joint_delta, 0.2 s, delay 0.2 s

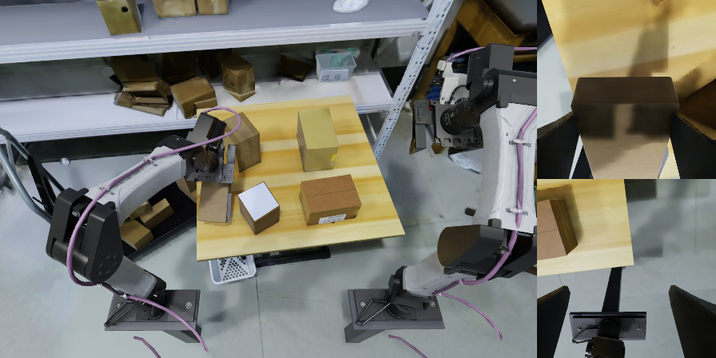R joints -12 86 109 -86 -6 -10, 279 -356 293, 46 1 -89, -1 -100 -1, 87. L joints -27 87 66 -39 -10 -19, 321 166 115, 52 -7 -85, -9 -100 2, 75. Camera -169 15 849, 55 0 -84, 0 -100 0

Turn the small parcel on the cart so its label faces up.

L517355301742592680482
